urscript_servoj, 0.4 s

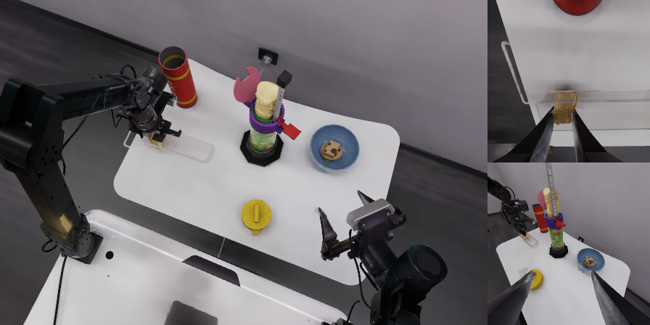R joints -5 40 22 -9 -45 -22, 257 -211 242, 69 64 -34, 68 -73 0, 87. L joints -4 110 63 -40 -1 -4, 324 281 40, -1 0 -100, -1 -100 0, 26. Camera 75 -68 912, 28 10 -95, 34 -94 0
servoj([-0.0840, 0.6976, 0.3902, -0.1618, -0.7921, -0.3889]) # right
rq_move(2) # right
servoj([-0.0624, 1.9186, 1.1043, -0.7010, -0.0177, -0.0660]) # left
rq_move(179) # left

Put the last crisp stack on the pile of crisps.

rq_move(0) # right
servoj([-0.0628, 1.8229, 1.1593, -0.8412, -0.0089, -0.0812]) # left
rq_move(184) # left
